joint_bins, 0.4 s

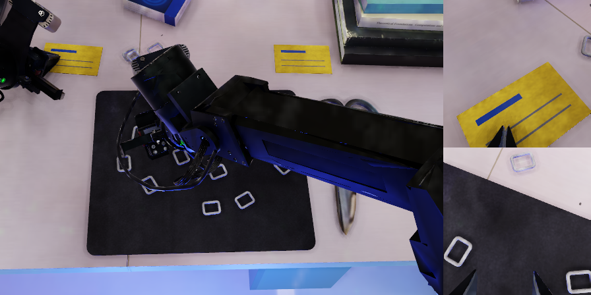R joints 43 116 80 -21 14 17, 383 8 40, 51 19 -84, 37 -93 1, 39. L joints -4 122 71 9 26 26, 515 193 12, 60 -49 -63, -64 -77 -1, 0. Camera 4 -7 703, 46 -7 -89, -4 -100 5

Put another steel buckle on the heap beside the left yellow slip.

143 103 93 130 147 159 118 128 128 128 128 128 128 0
